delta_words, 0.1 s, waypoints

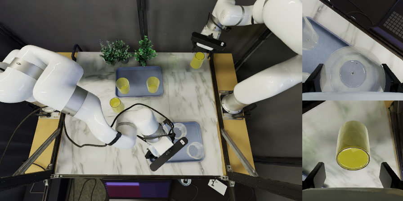R 298 763 562, -14 95 -28, 91 1 -42, 88. L 68 762 2, 32 85 -41, -79 0 -61, 81. Camera 872, 0 94 33, 100 0 0

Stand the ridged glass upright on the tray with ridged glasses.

R down 15 near 1 tipnear 1 open 1 L left 1 down 14 near 1 tipaway 0 close 35
